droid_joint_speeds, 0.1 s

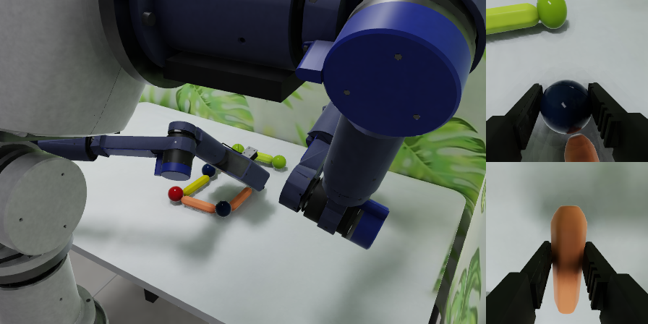R joints -47 104 94 -90 -16 109 15, 515 -240 67, -1 -1 -100, -33 -94 1, 21. L joints 44 104 -21 -70 22 67 -62, 469 -32 24, 68 -18 -71, -26 -96 -1, 35. Camera -346 -452 622, 75 41 -52, 48 -88 0

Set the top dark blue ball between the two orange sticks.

[0.00, 0.00, 0.00, 0.00, 0.00, 0.00, 0.00, 0.88, 0.03, 0.00, 0.01, -0.01, 0.03, 0.01, -0.01, 0.71]
